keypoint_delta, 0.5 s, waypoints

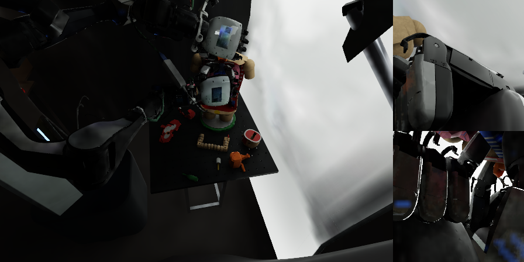R 76 360 586, 27 -61 74, -95 -4 31, 13, tips 52 97 72, 53 59 76, 28 80 14, 41 79 -2, 54 79 -14. L 75 320 579, 10 96 25, 96 -4 -27, 31, tips 39 -102 74, 39 -44 76, 23 -73 15, 37 -72 0, 52 -72 -12. Camera 630, -1 76 65, 100 2 0

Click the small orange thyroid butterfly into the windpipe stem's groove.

R500501500487498504513499495t500501500 L503501504480501508510500494t500500500i500500500l500500500
